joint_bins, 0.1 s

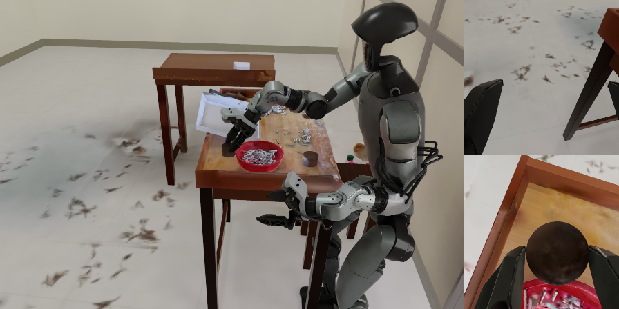R joints -77 1 -5 29 -19 79 30, 419 -42 95, 55 24 -80, 38 -92 -2, 44. L joints -4 7 32 -30 -1 37 -44, 289 222 82, 93 -23 -30, -23 -97 3, 82. Camera 272 914 671, 12 -84 -53, -99 -14 -1

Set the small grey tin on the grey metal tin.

137 115 144 110 131 132 149 0 128 128 128 128 128 128 128 255
